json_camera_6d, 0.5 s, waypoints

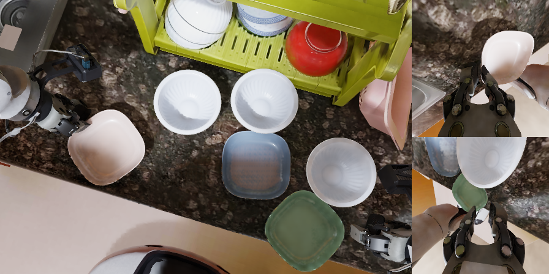R 261 156 706, -39 -5 92, 92 1 39, 28. L -233 -24 794, 36 23 91, 62 67 -41, 1. Camera 812, 0 -20 -98
{"right": {"position": [0.261, 0.156, 0.706], "rotation": [0.028, -0.999, -0.040, 0.919, 0.010, 0.394], "gripper": 0.028}, "left": {"position": [-0.233, -0.024, 0.794], "rotation": [0.700, -0.707, -0.099, 0.619, 0.670, -0.410], "gripper": 0.001}}

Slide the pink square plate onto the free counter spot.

{"right": {"position": [0.261, 0.156, 0.706], "rotation": [0.028, -0.999, -0.039, 0.919, 0.010, 0.393], "gripper": 0.027}, "left": {"position": [-0.230, -0.023, 0.804], "rotation": [0.697, -0.709, -0.107, 0.617, 0.669, -0.414], "gripper": 0.000}}
